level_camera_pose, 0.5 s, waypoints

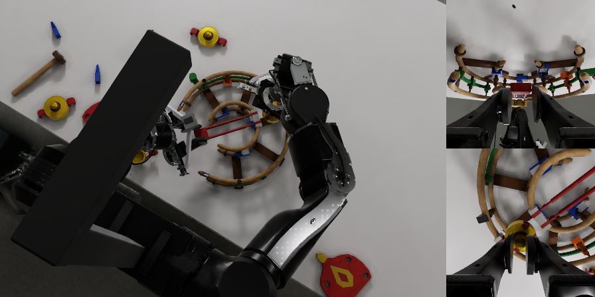R 109 1089 318, 0 100 0, -93 0 37, 16. L -52 1110 268, 69 68 24, -33 0 94, 27. Camera 1193, 0 98 21, 100 0 0
R527772329500600500407500537016 L487777317569568524467500594027

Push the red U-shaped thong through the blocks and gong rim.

R526776330501600500406501533000 L487778316569568526465500594000
